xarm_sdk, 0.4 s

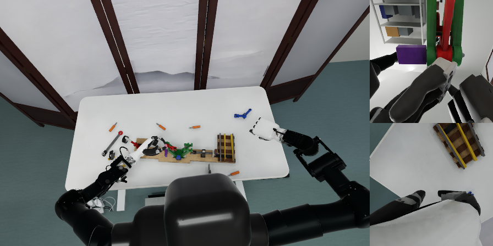R 392 -348 219, 7 -3 -100, 69 72 3, 19, tips -18 142 184, -14 178 189, -25 143 149, -46 148 144, -68 151 138. L 395 79 162, -13 -96 27, 99 -13 0, 10, tips 45 124 189, 46 177 195, 49 130 149, 69 135 140, 89 138 130. Camera -7 12 1143, 47 -3 -88, -7 -100 0
right.set_servo_cartesian([391.6, -347.5, 218.6, 178.5, 4.0, 135.9])
right.set_gripper_position(167)
right.move_thumb(-17.9, 142.1, 184.3)
right.move_index(-13.7, 178.3, 188.6)
right.move_middle(-25.0, 142.7, 149.4)
right.move_ring(-46.4, 147.6, 143.6)
right.move_little(-67.7, 150.8, 138.2)
left.set_servo_cartesian([395.1, 79.3, 162.4, 0.4, 74.6, -97.2])
left.set_gripper_position(92)
left.move_thumb(44.7, 123.8, 188.6)
left.move_index(45.7, 176.8, 194.6)
left.move_middle(49.4, 130.4, 148.5)
left.move_ring(69.4, 134.5, 140.3)
left.move_little(89.4, 138.0, 129.5)

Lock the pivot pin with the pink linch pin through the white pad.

right.set_servo_cartesian([391.6, -347.4, 218.7, 178.5, 4.0, 136.0])
right.set_gripper_position(221)
right.move_thumb(-17.9, 142.9, 183.9)
right.move_index(-13.7, 177.6, 188.6)
right.move_middle(-25.0, 142.7, 149.3)
left.set_servo_cartesian([395.5, 79.2, 158.1, 0.3, 74.7, -97.3])
left.set_gripper_position(0)
left.move_thumb(44.6, 123.7, 188.6)
